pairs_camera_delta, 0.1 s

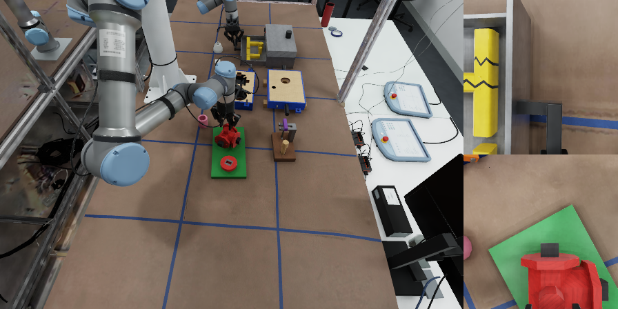R -27 -131 1144, 0 58 82, 89 37 -26, 42. L 24 -743 1654, 13 58 81, -99 5 12, 16. Camera 986, 1 -58 -82

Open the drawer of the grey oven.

R: position x=+0 y=+0 z=+0 grip=-1 | L: position x=-7 y=+1 z=-2 rotation rx=-0.3 ry=-0.1 rz=+0.1 grip=-16
